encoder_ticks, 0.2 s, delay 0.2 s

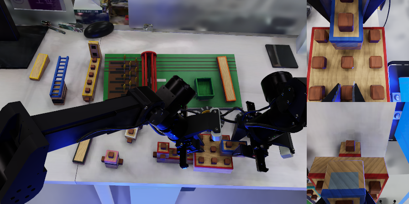R joints 6 96 75 -65 -19 96, 306 -209 101, 0 33 -94, -100 -1 -1, 31. L joints -46 121 95 -31 28 36, 306 -127 82, -4 -67 -74, -100 1 5, 13. Camera -1 -2 701, 57 1 -82, 8 -100 4
2114,3139,2902,1310,1832,3142,31,1527,3425,3131,1697,2371,2454,13

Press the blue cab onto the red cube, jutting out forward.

2116,3139,2931,1302,1790,3140,0,1526,3452,3115,1657,2338,2454,0
